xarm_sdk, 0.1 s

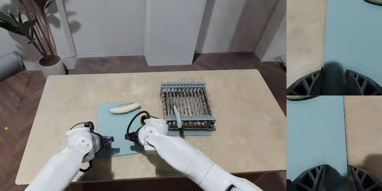R 498 -3 18, 46 21 -86, 9 -98 -19, 31. L 481 163 17, 51 -10 -85, 13 -97 19, 31. Camera 10 7 864, 66 -3 -75, -2 -100 2
right.set_servo_cartesian([498.4, -3.3, 18.2, -167.8, -28.3, -0.4])
right.set_gripper_position(299)
left.set_servo_cartesian([480.9, 163.4, 16.7, 167.6, -29.0, 13.6])
left.set_gripper_position(299)

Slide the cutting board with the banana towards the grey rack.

right.set_servo_cartesian([497.1, 4.6, 21.9, -166.5, -28.4, -0.3])
right.set_gripper_position(292)
left.set_servo_cartesian([481.9, 156.1, 21.2, 166.3, -29.3, 13.5])
left.set_gripper_position(293)
